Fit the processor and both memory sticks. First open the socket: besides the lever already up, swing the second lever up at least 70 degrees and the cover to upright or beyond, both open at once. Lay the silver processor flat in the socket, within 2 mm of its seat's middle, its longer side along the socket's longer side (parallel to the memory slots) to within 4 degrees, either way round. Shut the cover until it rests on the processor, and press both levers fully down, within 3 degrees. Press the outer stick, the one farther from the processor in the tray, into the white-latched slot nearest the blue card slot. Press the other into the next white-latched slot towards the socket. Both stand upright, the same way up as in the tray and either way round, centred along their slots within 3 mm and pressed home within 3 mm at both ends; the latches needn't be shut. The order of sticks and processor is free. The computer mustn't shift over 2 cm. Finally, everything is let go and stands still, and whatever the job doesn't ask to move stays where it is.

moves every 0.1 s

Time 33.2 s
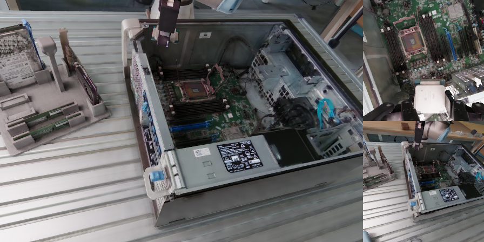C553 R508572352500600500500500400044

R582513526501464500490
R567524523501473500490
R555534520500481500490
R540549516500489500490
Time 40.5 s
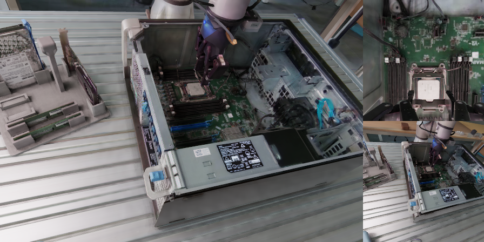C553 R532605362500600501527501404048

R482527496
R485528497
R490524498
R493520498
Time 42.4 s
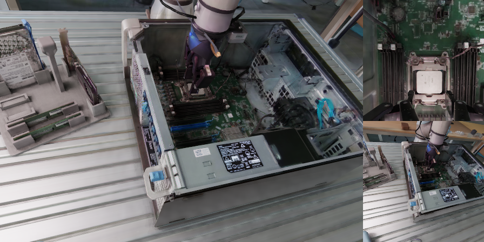C553 R527610360501600501527501404054

R487452489500500501540
R480461488499500500528
R474469488499500500513
R467481487
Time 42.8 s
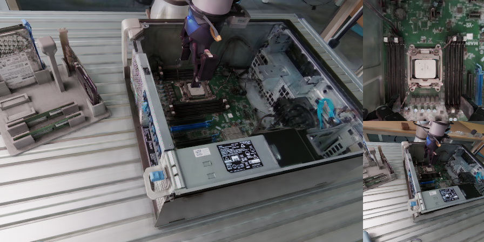C553 R523600358500600501527501404087

R463489487
R467500489
R473508492
R485514495
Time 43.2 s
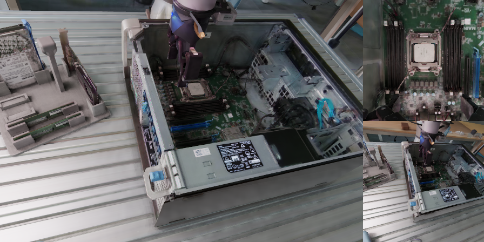C553 R515599355500600501527500404087

R494517498
R507515502
R516510505
R523506507
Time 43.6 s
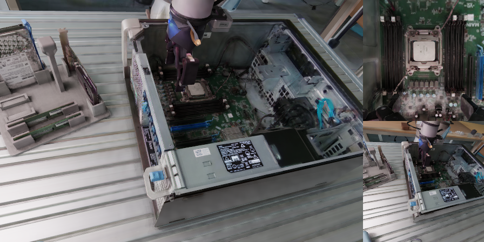C553 R515603355500600500527500404087

R528503508
R530503508
R531504508
R530508508
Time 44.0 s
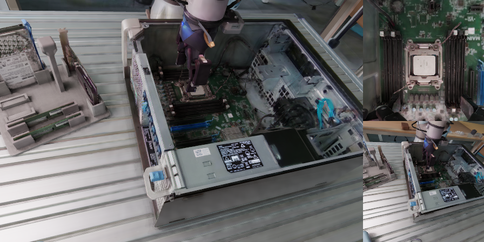C553 R522604357500600501527500404087

R529511508
R527516508
R525520507
R522523506
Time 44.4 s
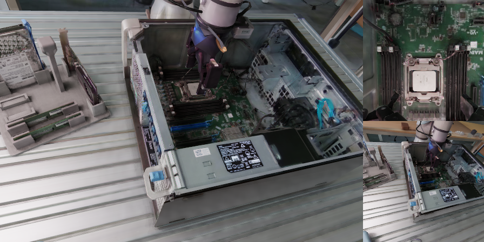C553 R529607359500600500527500404087

R520526506
R516526505
R512526504
R508522502
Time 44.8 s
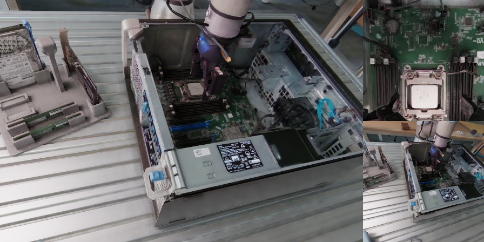C553 R533614360500600500527500404087

R505517501
R503513501
R502510500
R501507500
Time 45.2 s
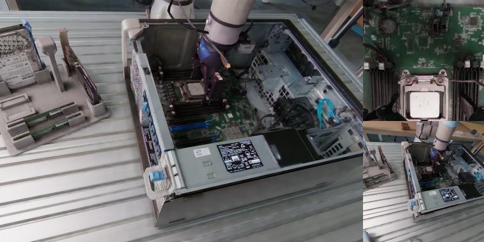C553 R534617360500600500527500404087

R500504500
R500502500
hold
hold
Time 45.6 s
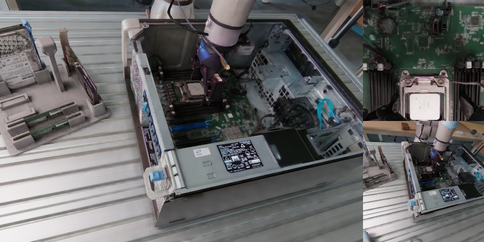C553 R534618361500600500527500404087

hold
R500493500
R500485500
R500472500500500500460
R500460500500500500460
R502450501500500500460
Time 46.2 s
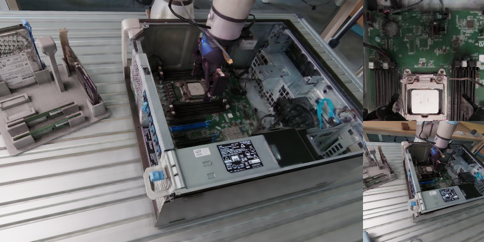C553 R534613361500600501527501404081

R503442502
R508446504500500500460
R514451506500500500460
R525463508500500500460
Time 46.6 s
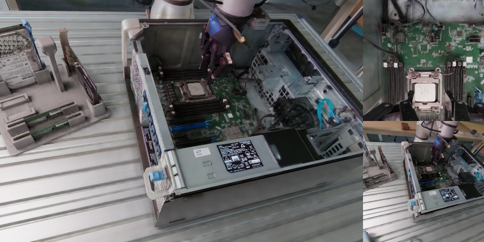C553 R536600361500600501527501404043

R534474510500500500460
R542483511500500500463
R546490511500500500477
R542494504500500500490
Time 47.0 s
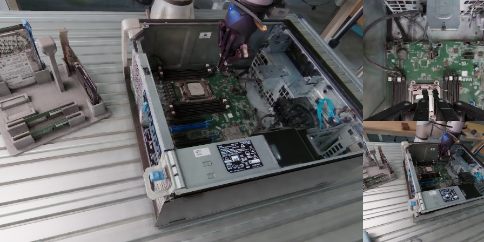C553 R545596364500600501527501404005

R537497497500500500493
R528499487
R520500479
R507500478
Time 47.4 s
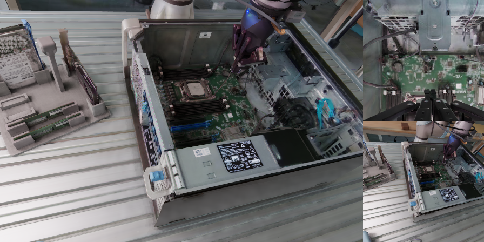C553 R552595362500600501527501404001

R496500480
R485499483
R476497486
R469498487
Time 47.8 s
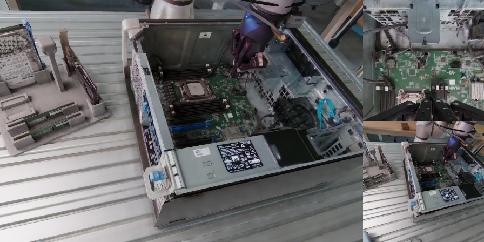C553 R550595358500600501527501404001

R465499488
R464502489
R463505490
R464510490
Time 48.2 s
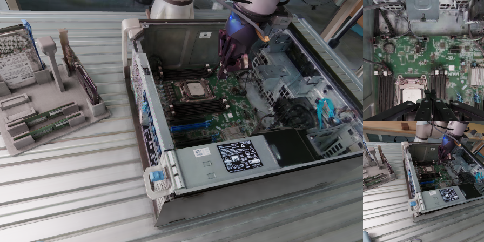C553 R542596355500600501527501404001

R465514490
R467519491
R469523492
R472527493
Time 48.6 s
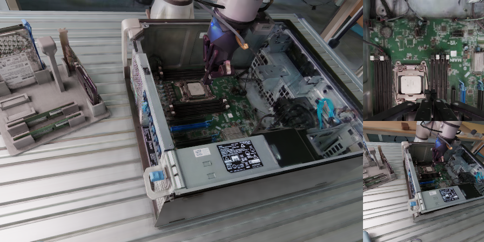C553 R534600353500600501527501404001

R474530493
R478532494
R482534495
R487529497
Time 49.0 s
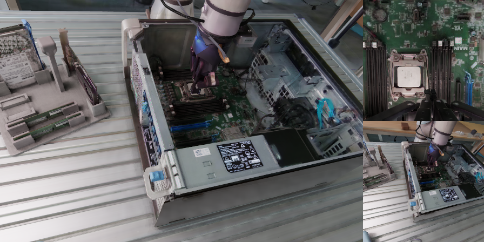C553 R528607351500600501527501404001

R491524498
R494518499
R496513499
R498509499
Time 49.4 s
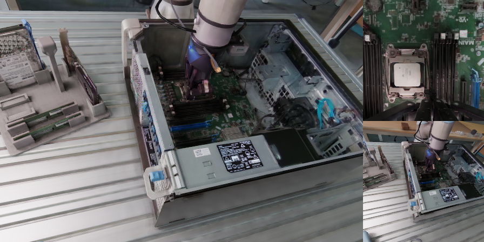C553 R526612351500600501527501404001

R499505500
R500503500
hold
hold
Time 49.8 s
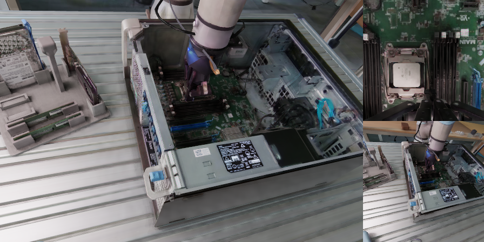C553 R526613351500600501527501404001

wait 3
R500493500
R499485500
R499472500
R499461499
R500443499
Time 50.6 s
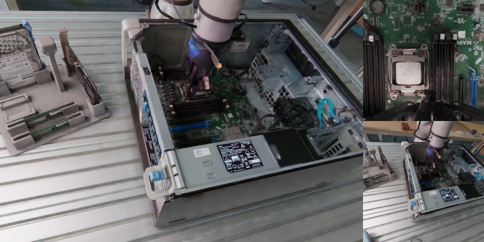C553 R526608351500600501527501404001

R500428499
R498419499
R496415499
R489422496
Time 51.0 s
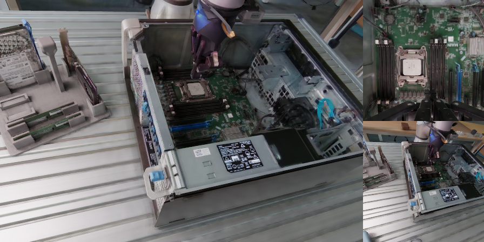C553 R526591350500600501527501404001

R482430494
R470443490499497500522
R461454486499494500522
R445468480499491500522
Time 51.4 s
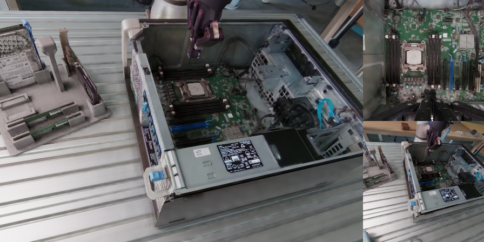C553 R519576348500600501529501404007

R433478475500489500522
R421487470500488500510
R412493467500487500500
R406496465500487500500
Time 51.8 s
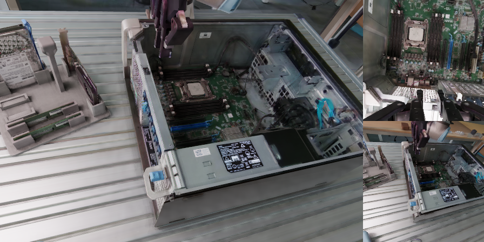C553 R502572341500600501538500408023

R403498464500487500500
R401499463500487501500
R401499463500487501500
R406502464499487500500
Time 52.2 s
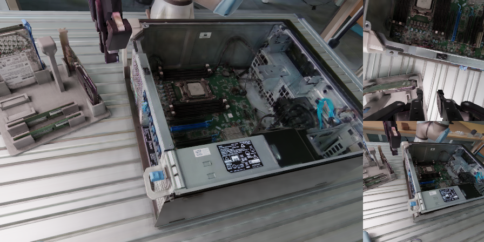C553 R479572332500600501548501412023

R410504466499486500500
R422512471499488500500
R432519475500489500500
R446531480500493500500
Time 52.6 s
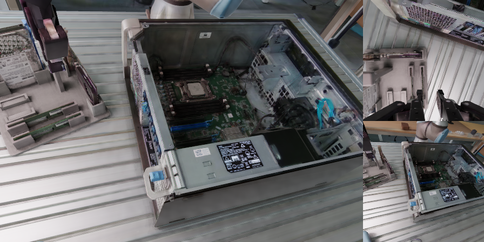C553 R460575325500600500557500418023

R457541484500495500500
R471556489
R481568492
R489572496
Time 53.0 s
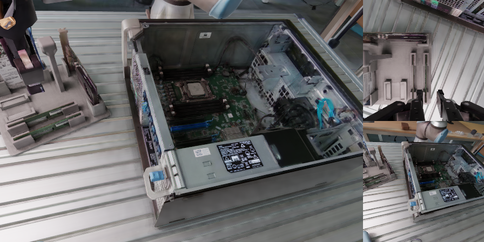C553 R451587321500600500559500419023

R495572498
R498565500
R499559500
R500548500
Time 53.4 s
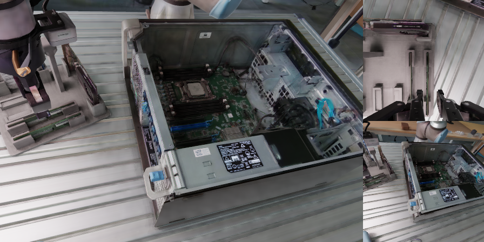C553 R450603321500600500559500420023

R500540500
R500527500
R500517500
R500509500
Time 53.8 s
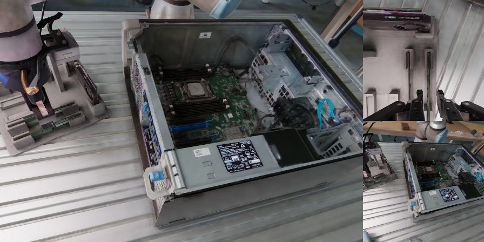C553 R450610321500600500559500420023

R501505500
R501502500
hold
hold
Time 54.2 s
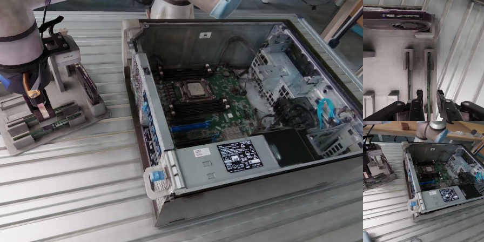C553 R450612321500600500559500420023

hold
R500498500
R500498500
R500498500
R499498500
R499498500
hold
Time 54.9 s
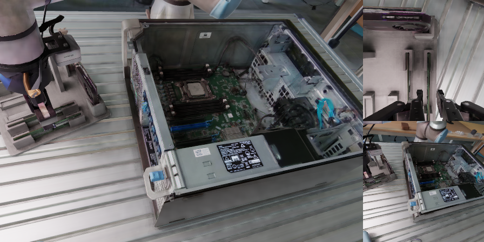C553 R451611321500600500559500420023

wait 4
R499505500
R499510500
R499515500
R500521501
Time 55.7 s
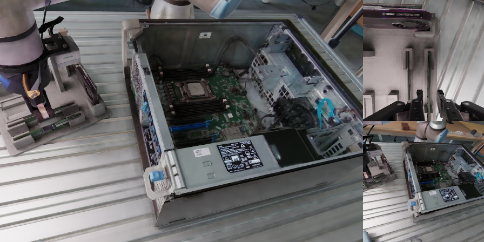C553 R450612321500600500559500420023

R501522501
R501523501
R501518501
R501513500
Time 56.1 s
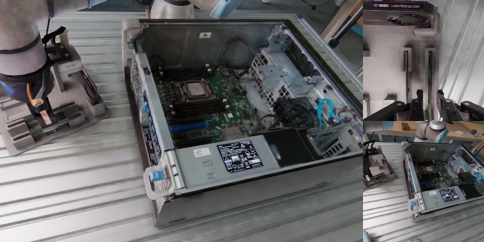C553 R450617321500600500559500420023

R501508500
R501505500
R501503501
R501503501
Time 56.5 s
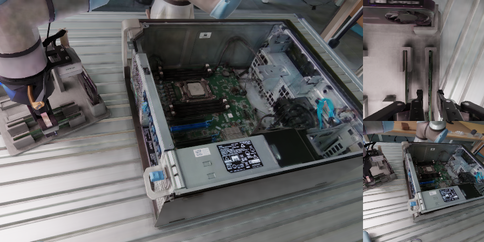C553 R450618321500600500559500420023

R501502501500500500478
R501501500500500500478
R501501500500500500478
hold
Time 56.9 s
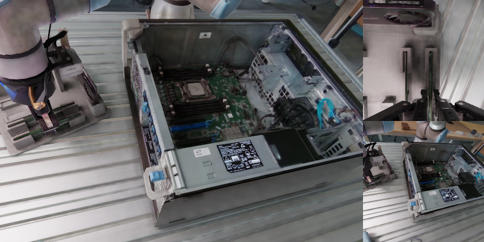C553 R450619321500600500559500420006

R500500500500500500490
hold
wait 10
R500494500
R500488500
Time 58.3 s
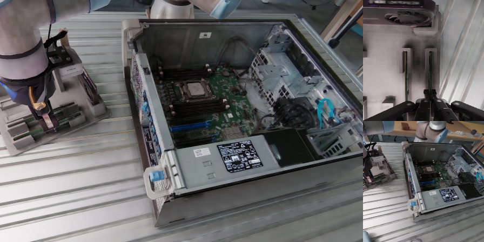C553 R450619321500600500559500420002

R500481500
R499475499
R499469499
R499465499
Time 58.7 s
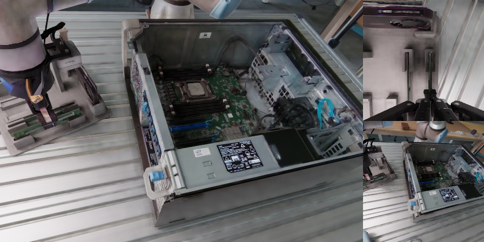C553 R450614321501600500559500420002

R499450499
R499436499
R499420499
R500408499
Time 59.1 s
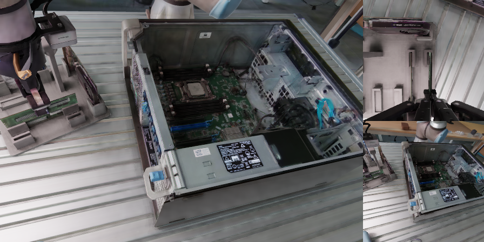C553 R450600321501600500559500420002

R504409501
R508413502
R517426505500501500499
R526437506
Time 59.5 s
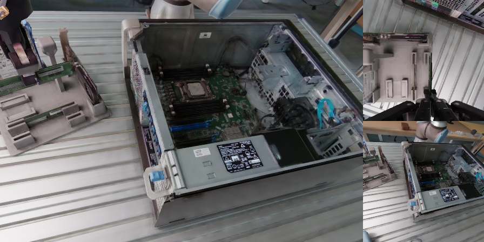C553 R452580322501600501559500419002

R540452509500504501499
R551464512500507501499
R568476516500509501499
R581486521500510500499
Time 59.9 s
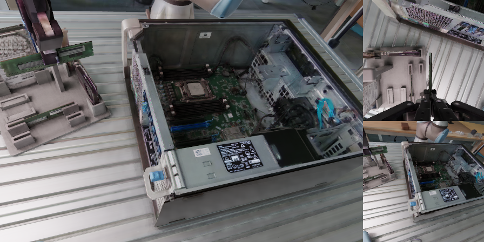C553 R463570324500600501555500417002

R592492523500511500499
R598496525500511500499
R602498526500511500499
R603499527500512500499
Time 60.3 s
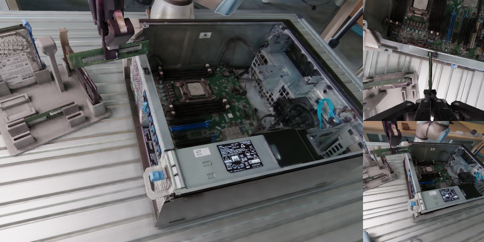C553 R486569330500600501548501412002

R604500527500512500499
R604500527500512500499
R598502526500512500499
R592503525500511501499
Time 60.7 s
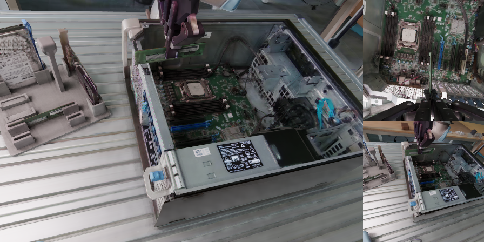C553 R511569336501600501539501408002

R579511521500510501499
R568518518500508501499
R552530514499506500499
R541541511499504500499
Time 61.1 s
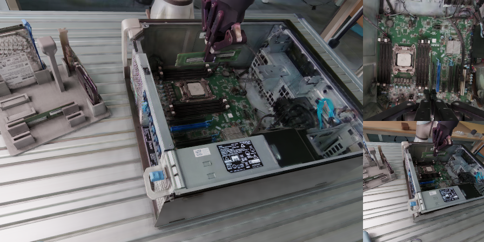C553 R528573341500600501532501405002

R527556507
R518569504
R510572502
R505571502
